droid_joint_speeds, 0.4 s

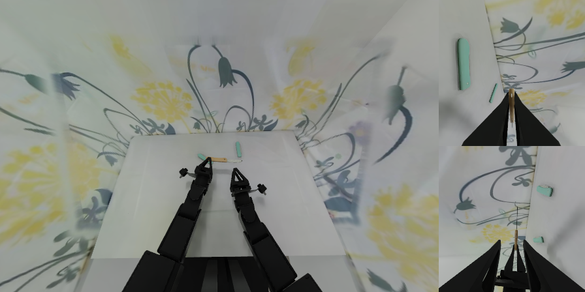R joints 26 0 21 -89 -82 24 -11, 387 -50 118, 98 20 -4, -4 2 -100, 38. L joints -18 1 -16 88 85 -13 2, 450 68 106, 96 -24 -11, 11 -1 99, 8. Torso joints 20. Base. Camera 223 23 641, 49 -1 -87, 0 -100 1

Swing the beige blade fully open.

[0.14, 0.20, -0.03, -0.19, -0.13, 0.02, 0.03, 0.60, -0.10, 0.08, -0.07, 0.26, 0.04, 0.82, 0.07, 1.00, 0.000, 0.000, 0.000, 0.000]
